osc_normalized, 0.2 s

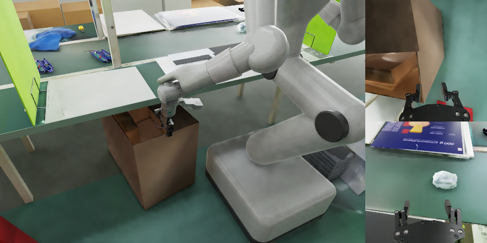R 468 -228 192, 82 12 -55, 14 -99 -2, 71. L 58 524 -135, 36 -2 -93, -93 -5 -35, 43. Camera -718 807 553, 71 -33 -62, -42 -91 0

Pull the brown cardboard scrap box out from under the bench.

[-0.001, 0.000, -0.002, 0.000, 0.000, 0.000, -1.00, 0.104, 0.047, -0.143, -0.012, -0.032, 0.037, -0.25]
